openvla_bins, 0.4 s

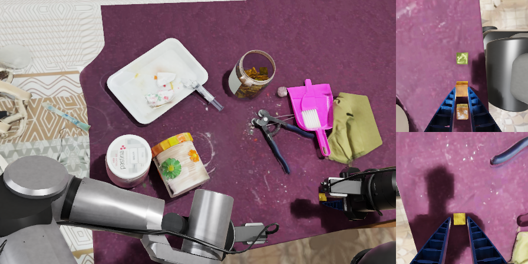R 333 167 907, -43 27 86, 2 -95 31, 28. L 29 242 819, 9 29 95, 7 95 -29, 18. Camera 859, 17 -30 -94

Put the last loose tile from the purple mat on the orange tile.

128 129 128 128 129 128 25 128 128 128 128 128 128 27
